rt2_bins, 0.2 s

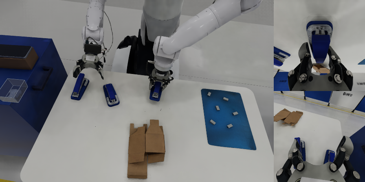R 447 -322 141, 97 8 -23, 13 -98 17, 116. L 399 -10 44, 6 -4 -100, 16 99 -3, 52. Camera 926 -90 729, -59 -2 -81, -7 100 3

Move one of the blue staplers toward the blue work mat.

0 128 128 128 128 128 128 0 128 135 130 124 128 156 168
